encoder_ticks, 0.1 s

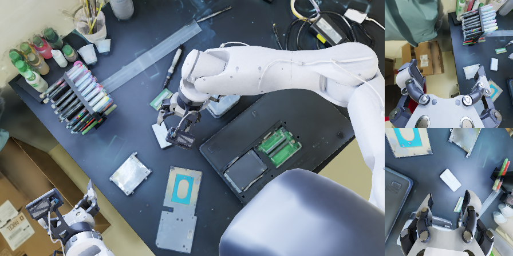R joints -17 -55 3 -75 -81 -57 4, 450 -79 75, -1 47 -88, 85 47 24, 71. L joints 88 -85 -93 -126 79 -6 -65, 457 241 217, 80 -12 -59, -14 -99 1, 121. Camera 221 56 1264, 15 -14 -98, -67 -74 0
1853,1420,2081,1191,1125,1402,2091,71,3054,1076,994,615,2944,1974,1310,121

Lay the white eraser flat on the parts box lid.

2022,1157,1748,1462,819,1436,1641,59,3054,1076,994,615,2944,1974,1310,121
